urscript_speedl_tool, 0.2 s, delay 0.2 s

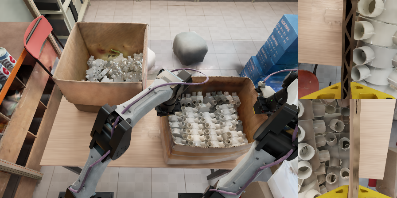R 488 692 369, -10 99 11, 100 9 3, 5. L 75 684 354, 1 100 6, 99 -2 12, 4. Camera 993, 0 85 53, 100 0 0

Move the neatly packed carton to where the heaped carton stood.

speedl(in_tool([-0.002, -0.008, -0.002, 0.00, -0.03, 0.00]), a=5) # right
rq_move(255) # right
speedl(in_tool([-0.002, -0.009, -0.002, 0.03, 0.00, -0.04]), a=5) # left
rq_move(255) # left
